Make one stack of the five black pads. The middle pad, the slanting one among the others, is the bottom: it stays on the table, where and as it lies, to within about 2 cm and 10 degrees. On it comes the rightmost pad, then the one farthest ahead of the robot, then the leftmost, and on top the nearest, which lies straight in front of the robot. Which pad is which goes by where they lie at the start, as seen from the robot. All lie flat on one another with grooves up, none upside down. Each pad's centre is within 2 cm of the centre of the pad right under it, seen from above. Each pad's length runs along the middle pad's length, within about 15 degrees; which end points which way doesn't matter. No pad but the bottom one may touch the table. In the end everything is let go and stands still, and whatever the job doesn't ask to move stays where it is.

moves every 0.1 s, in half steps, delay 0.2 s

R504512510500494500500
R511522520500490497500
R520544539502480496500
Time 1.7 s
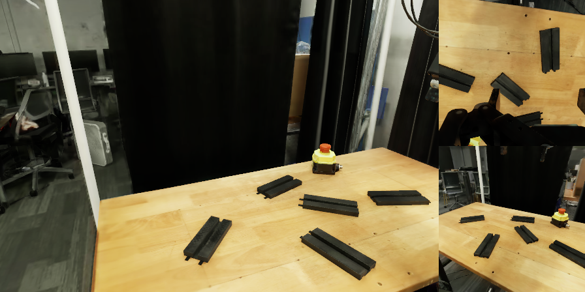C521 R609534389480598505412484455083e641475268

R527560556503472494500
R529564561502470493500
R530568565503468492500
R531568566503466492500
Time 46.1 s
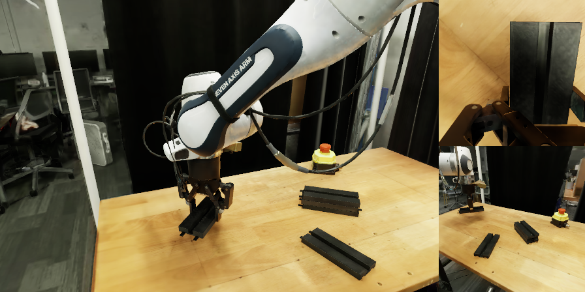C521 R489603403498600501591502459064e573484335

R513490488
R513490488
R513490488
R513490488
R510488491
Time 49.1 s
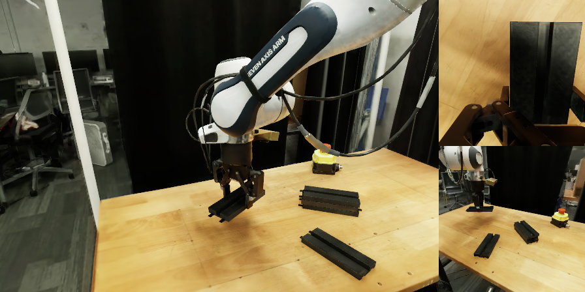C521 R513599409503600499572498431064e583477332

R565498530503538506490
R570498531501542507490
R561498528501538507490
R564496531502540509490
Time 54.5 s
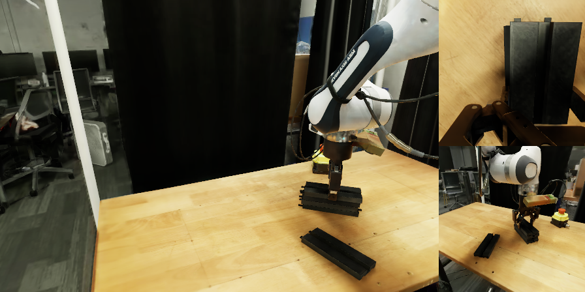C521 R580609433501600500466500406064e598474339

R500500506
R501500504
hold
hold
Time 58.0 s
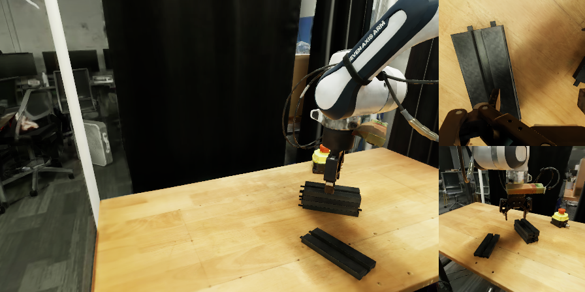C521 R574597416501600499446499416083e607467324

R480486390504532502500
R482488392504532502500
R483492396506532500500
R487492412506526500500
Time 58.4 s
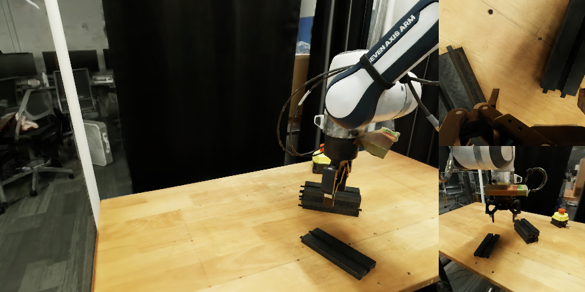C521 R570597401501600498434499425083e613464316

R489504426506524500500
R495512442506520500500
R498518453506518500500
R500514465504514499500
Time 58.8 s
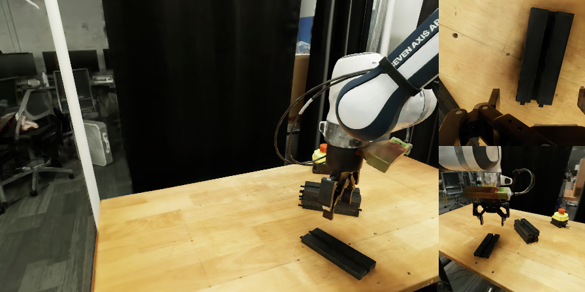C521 R567598390500600498426499433083e617464311

R502514476504514499500
R502512485504512499500
R502514490504510499500
R500516492504510499500
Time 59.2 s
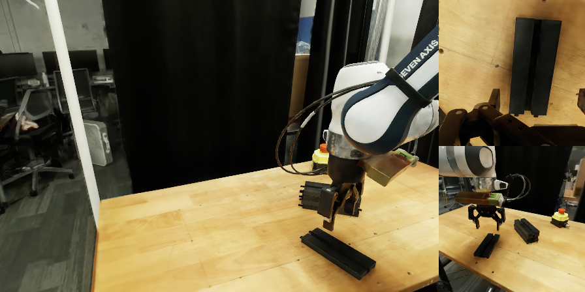C521 R566601386500600499422499437083e617464310

R502516493503508497500
R500518494503508497500
R502518496501508499500
R500514497501508499500
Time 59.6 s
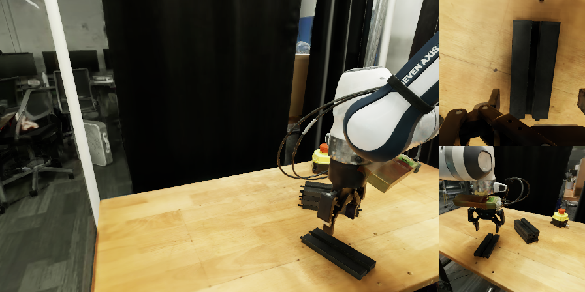C521 R566604386499600499421499439083e617464311

R499508496501506499500
R499504496501506499500
R499500496
R499500496
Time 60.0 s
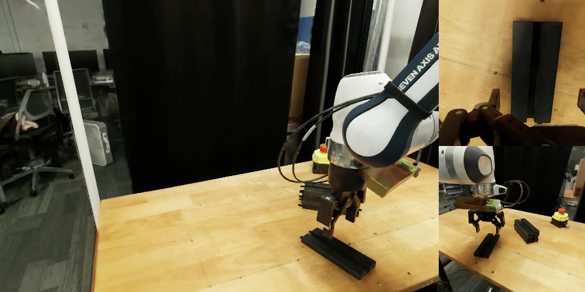C521 R567605386500600499420500440083e615464312

R497498497
R497498497
R497498497
R497498497
R497498497
R499498496
hold
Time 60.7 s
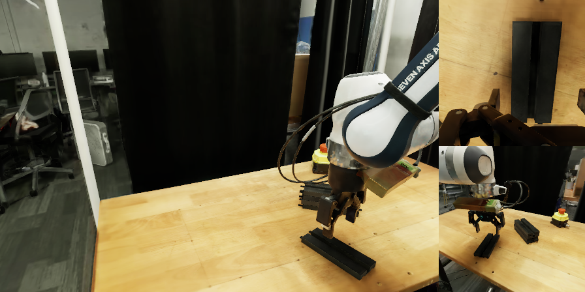C521 R566605386500600500419500441083e615464312

hold
hold
hold
R503514500
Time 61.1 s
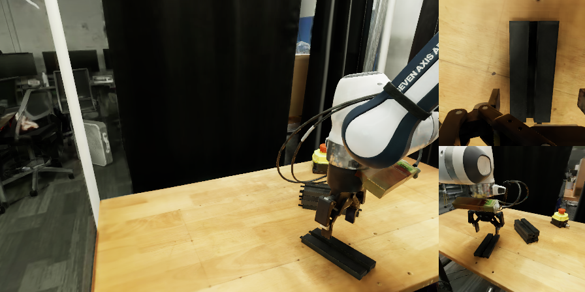C521 R566605385500600500418500442083e615464312

R501530499
R500548500
R500562500
R499566501
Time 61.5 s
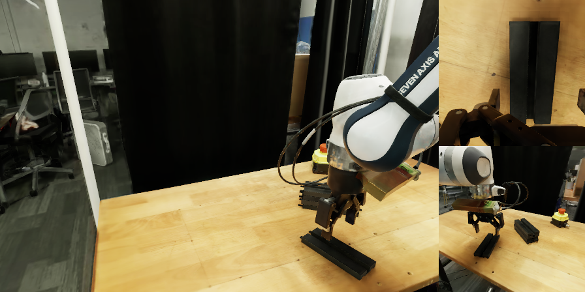C521 R566607385500600501418500442083e613464313

R497564503
R497554503
R497546506
R497534506
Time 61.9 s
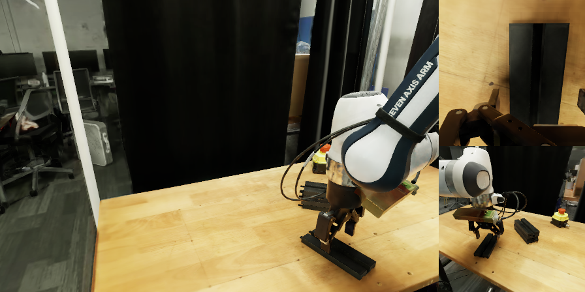C521 R567616385501600501418502443083e608465318

R495526507
R495516507499496501460
R495510507499496501460
R495506507499496501460
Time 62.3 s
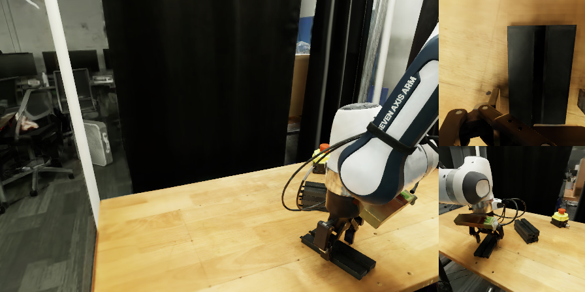C521 R567620384501600501418502443080e604466321

R497504508497496503460
R497504508497498503460
R497504508497498503460
R497504508499498501460
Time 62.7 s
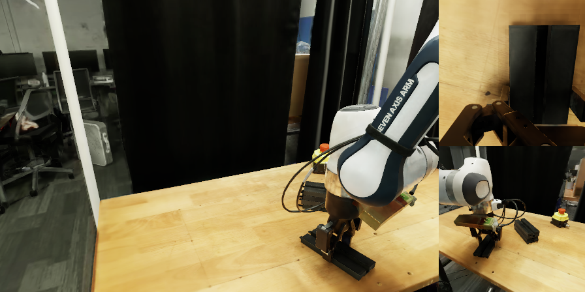C521 R567620384501600501418502443064e604466322

R498504507
R498504507
R498504507
R498504507
R498488507
R498474507
R498438504
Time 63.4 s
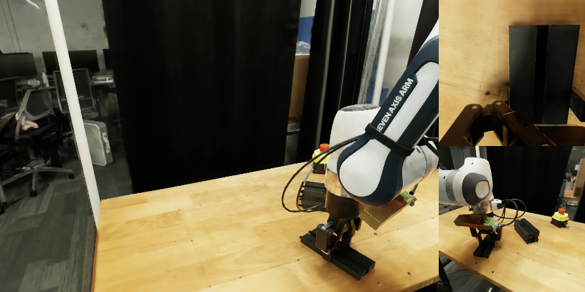C521 R566620385501600501418501443064e604466321

R503404500
R506382497
R510372496
R516392494
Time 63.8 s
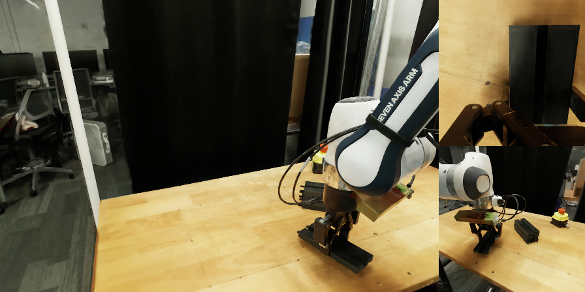C521 R565613386500600501419501441064e609465317

R519416494
R519448494
R520472495
R520486495
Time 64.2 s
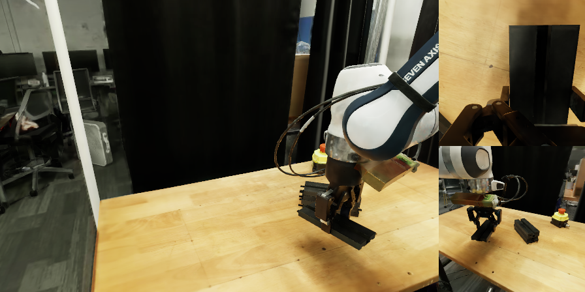C521 R564600386498600501419499441064e618464309

R519492496497502494490
R519492496
R517492498
R517492498
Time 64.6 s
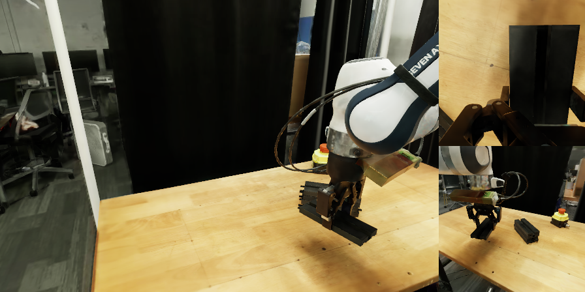C521 R565599385498600501419499441064e620463307

R516492499
R516492499
R516492499
R516492499
R516492499
R514490501
R510490502
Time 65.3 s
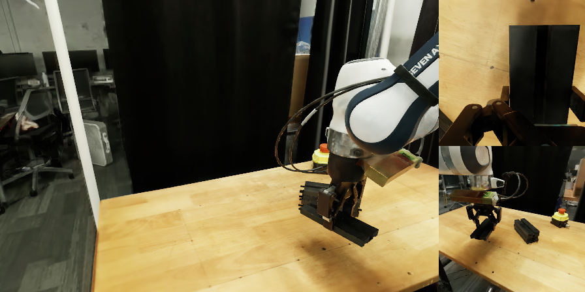C521 R565599385499600500419499441064e620463307

R504492502
R501494501
R500496500
R500496500
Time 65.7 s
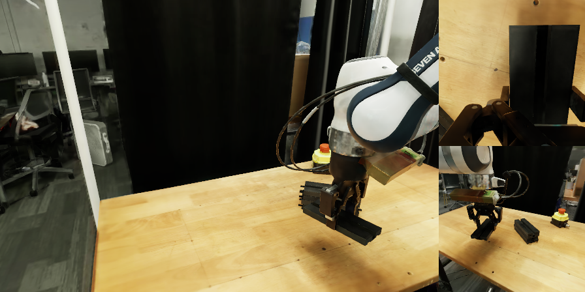C521 R566598385500600500419500442064e620463307

R500496500
R500496500
R500496500
hold
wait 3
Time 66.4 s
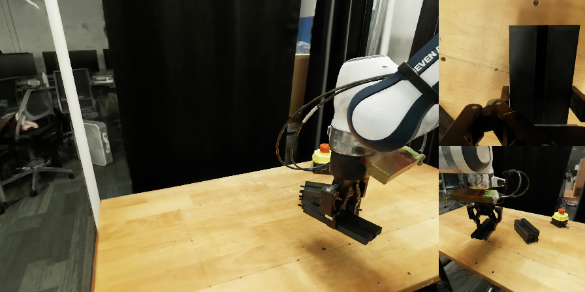C521 R567598385500600500419500442064e621463306

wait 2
R505496514500494500490
R509492530500490500490
R516486556500480500490
R525484577500470500490
R528488583500468500490
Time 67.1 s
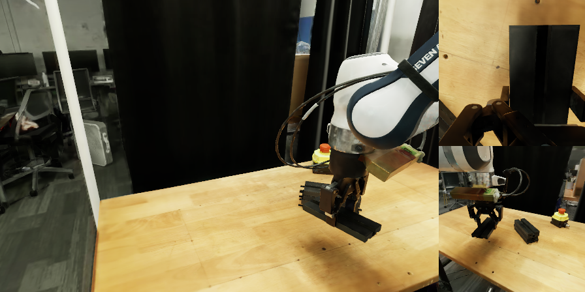C521 R567596387500600501420501440064e621463307

R530496592499464499490
R529504596499462499490
R527508603497460497490
R517514577496470498490
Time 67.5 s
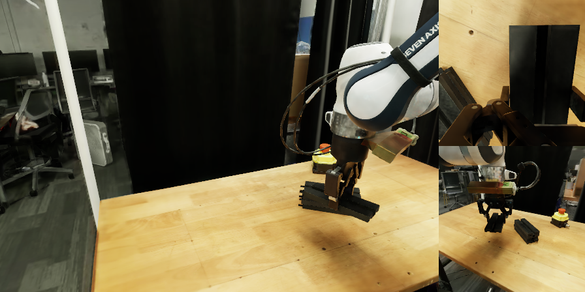C521 R571592398500600502428501430064e620464309

R514516580494472500490
R514518583496468501490
R517516596496464501490
R513518576496472501490
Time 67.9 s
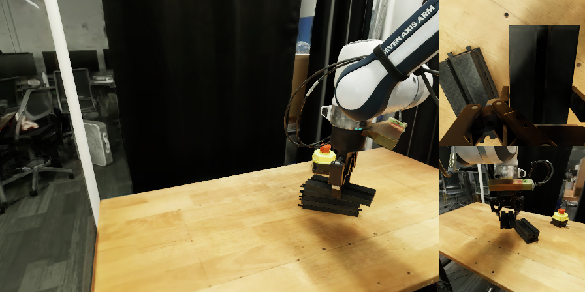C521 R575592409501600502440502420064e615464315

R514520580496472501490
R512524581497470503490
R512524581497470503490
R513536576497474503490
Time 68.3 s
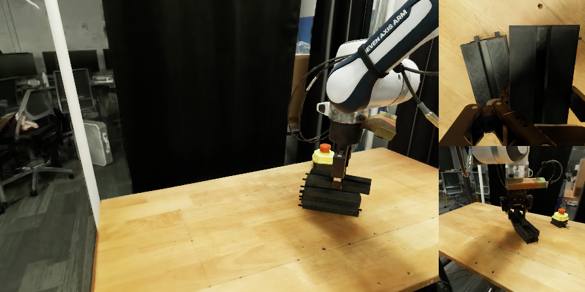C521 R578592420502600502451502413064e610466322

R509544565497476503490
R505550555497480503490
R501546543497484503490
R497544532497488503490
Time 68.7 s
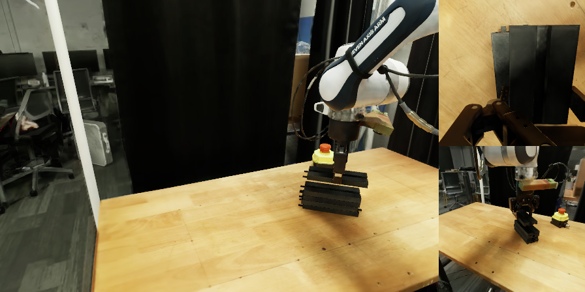C521 R581594430501600501462502408064e605468329

R493542525500492503490
R491540519501494504490
R491540517501496504490
R492538518503496506490
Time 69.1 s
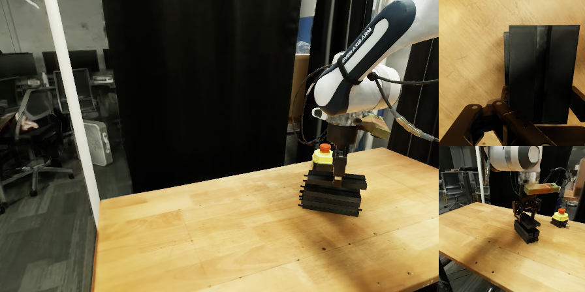C521 R582598432503600500465501406064e602470333

R492538518503496506490
R492538518503496506490
R492532518503496506490
R492528518503496506490
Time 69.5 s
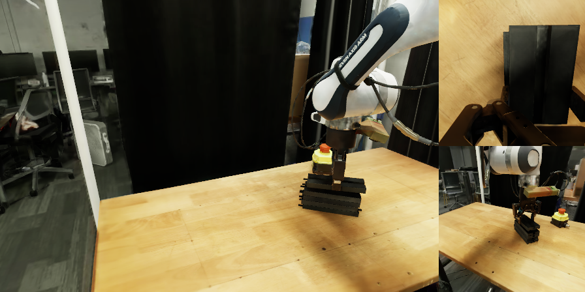C521 R582601432502600499465500406064e601471334

R492522518503496506490
R491520517503496506490
R491520517503496506490
R492520515503496506490
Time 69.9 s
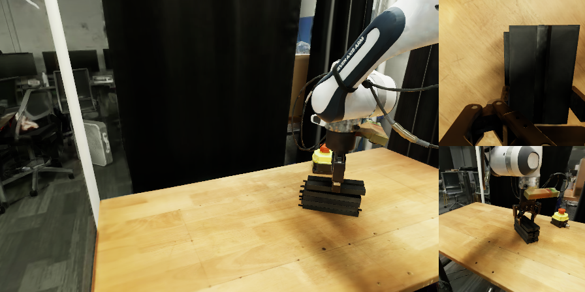C521 R582602432502600499465500406064e600472335

R492520515503496506490
R492520515503496506490
R492520515503496506490
R492520515503496506490
R495518513503496503490
R497514508
R497508506
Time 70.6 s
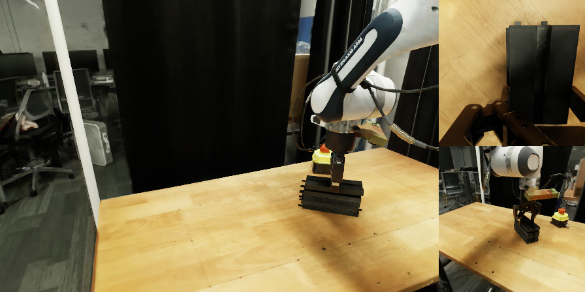C521 R581604434500600500466500406064e599472336

R497502503
hold
hold
hold
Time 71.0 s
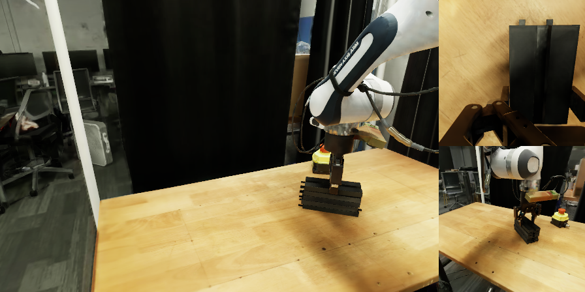C521 R581604434501600500466500406064e599473337

R497500500501500501520
R499500499501500501520
R499500499500500500520
R500500497500500500513
hold
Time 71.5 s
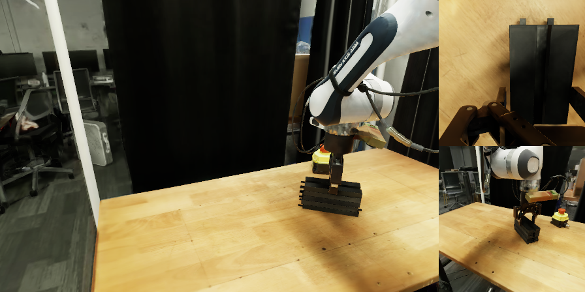C521 R581604434500600500466501406079e599473337

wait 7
R500484497
R500470497
R500434497
R502398496
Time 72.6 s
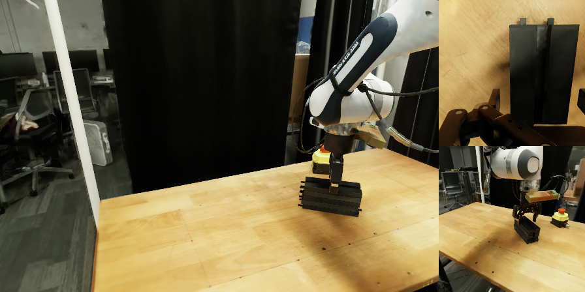C521 R581604435500600501466501406083e599473336

R503380492
R509374489
R510398488
R512426486499504496500
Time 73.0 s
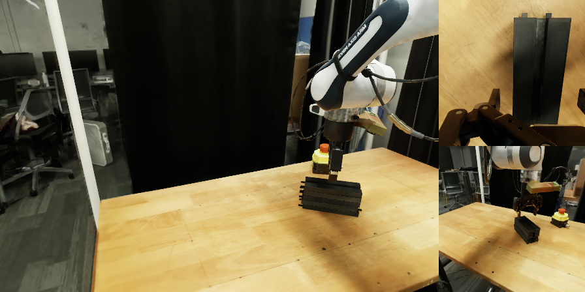C521 R579591436498600501468501405083e603470333

R512458486497504494500
R513480488496504493500
R513490491498504491500
R514492492498504491500
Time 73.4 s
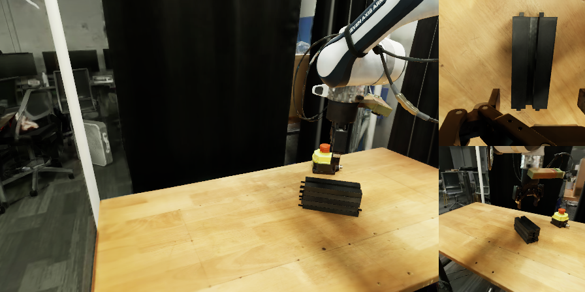C521 R579583435496600501468500405083e606468328

R513492493498504491500
R513492493498504491500
R513492493498504491500
R513492493498504491500
R513492493498504491500
R513492493498504491500
R509492495499504493500
R503492497
